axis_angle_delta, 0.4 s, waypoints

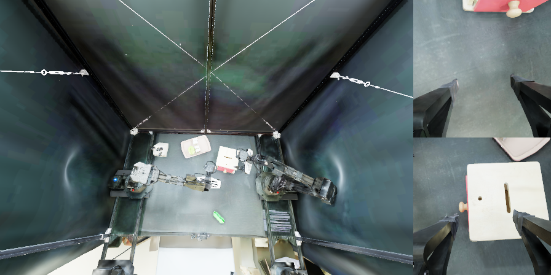R 118 -200 199, 19 66 -73, 97 -24 4, 60. L 9 -50 114, 34 -32 -88, -22 -94 26, 60. Camera -218 15 1241, 44 -2 -90, 2 -100 3

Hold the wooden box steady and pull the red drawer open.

right position: 6.1 -2.5 -2.1; rotation: -0.31 0.73 -0.62 3.1
left position: 2.9 -5.3 0.8; rotation: -0.06 -0.96 0.27 14.3
